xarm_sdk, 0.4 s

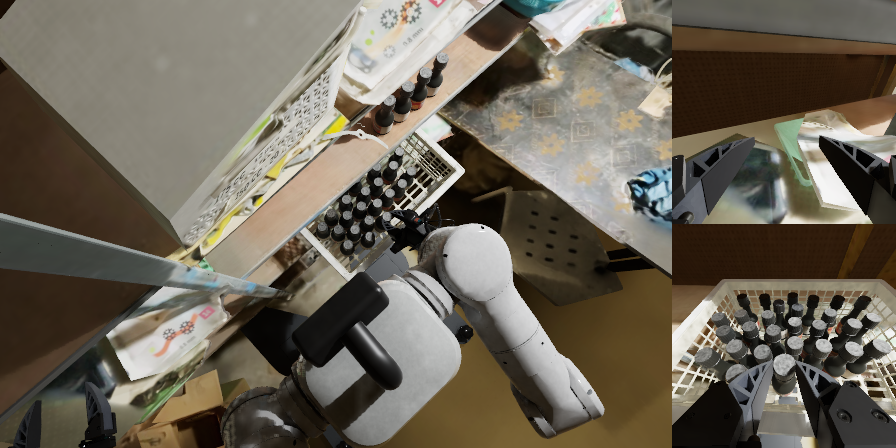R 149 -264 -170, 76 10 -64, 10 -99 -3, 26. L 255 424 201, 90 -34 -26, -35 -94 -1, 90. Camera 87 -11 858, 15 -13 -98, -66 -76 0
right.set_servo_cartesian([148.9, -264.3, -169.6, -177.6, -50.0, 4.1])
right.set_gripper_position(245)
left.set_servo_cartesian([255.1, 424.1, 200.5, -178.3, -74.8, -22.2])
left.set_gripper_position(850)

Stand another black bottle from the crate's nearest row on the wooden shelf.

right.set_servo_cartesian([145.5, -300.8, -73.2, -172.3, -53.5, 21.2])
right.set_gripper_position(128)
